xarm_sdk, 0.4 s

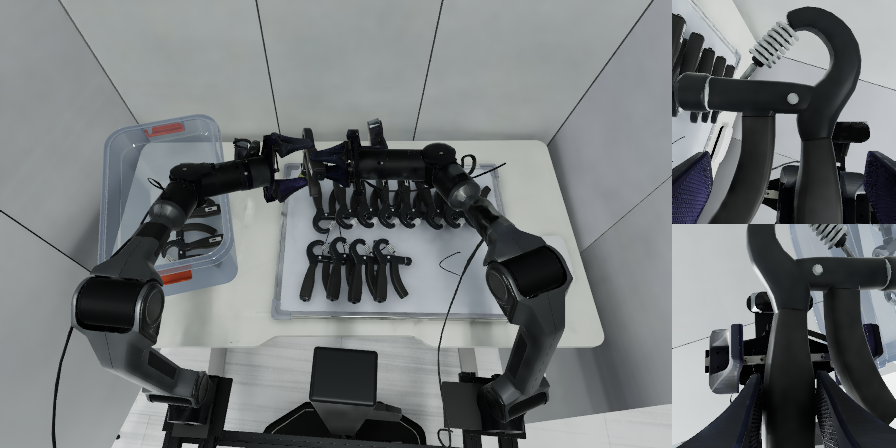R 386 57 322, 10 98 -14, -26 -11 -96, 29. L 402 93 301, 43 -87 -25, 33 -11 94, 84. Camera -89 6 961, 47 2 -88, 3 -100 -1
right.set_servo_cartesian([386.1, 57.1, 321.9, -98.3, 14.3, -8.1])
right.set_gripper_position(247)
left.set_servo_cartesian([402.4, 93.0, 301.0, 105.0, 13.6, 29.9])
left.set_gripper_position(713)

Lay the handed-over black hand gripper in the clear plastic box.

right.set_servo_cartesian([386.1, 57.1, 321.9, -98.4, 14.0, -8.1])
right.set_gripper_position(0)
left.set_servo_cartesian([414.5, 75.8, 292.9, 105.6, 14.2, 31.1])
left.set_gripper_position(358)
